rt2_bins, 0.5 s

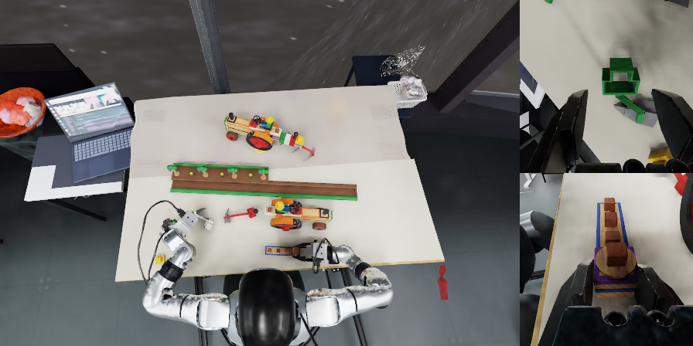R 164 -112 18, 10 94 -33, 99 -11 0, 32. L 263 338 61, 42 34 -84, -62 -57 -54, 53. Camera 77 4 1031, 37 1 -93, -3 -100 -2

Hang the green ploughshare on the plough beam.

0 128 128 128 128 128 128 202 128 127 128 128 128 128 89
